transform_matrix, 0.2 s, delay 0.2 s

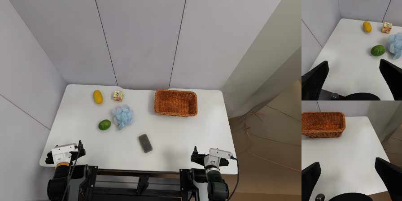R 107 -328 239, 80 -11 -59, -10 -99 5, 100. L 105 345 243, 80 27 -53, 28 -96 -6, 100. Camera -107 -45 1060, 51 0 -86, 3 -100 2
right matrix: 0.590 -0.100 0.801 0.107 -0.020 -0.994 -0.110 -0.328 0.807 0.049 -0.588 0.239; gripper: 0.100
left matrix: 0.522 0.284 0.804 0.105 0.102 -0.957 0.272 0.345 0.847 -0.060 -0.529 0.243; gripper: 0.100

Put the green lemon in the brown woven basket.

left matrix: 0.620 0.171 0.766 0.129 -0.015 -0.973 0.229 0.337 0.785 -0.154 -0.601 0.233
